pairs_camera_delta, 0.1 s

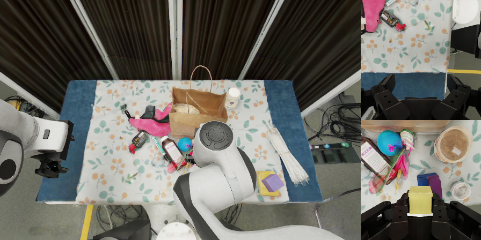R 86 159 700, 4 39 92, 99 10 -8, 29. L -335 102 581, 2 39 92, 0 92 -39, 85. Camera 872, -2 -38 -92

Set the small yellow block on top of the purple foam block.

R: position x=+38 y=+4 z=-12 rotation rx=+0.6 ry=+0.2 rz=+4.2 grip=-10 | L: position x=+0 y=+0 z=+0 grip=+1
